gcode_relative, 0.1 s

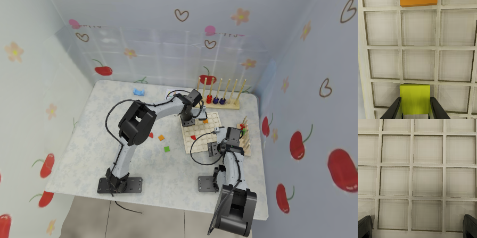R 185 -239 18, 48 12 -87, 18 -98 -3, 80. L 326 -103 22, 14 -19 -97, -98 -15 -12, 24. Camera -168 -46 914, 50 0 -87, -1 -100 -1

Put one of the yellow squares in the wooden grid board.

T1 G91 G1 X0.0 Y0.0 Z0.0 A-0.1 B-0.2 C0.0 S80.1
T2 G91 G1 X0.3 Y0.2 Z0.1 A0.0 B0.0 C0.0 S18.2
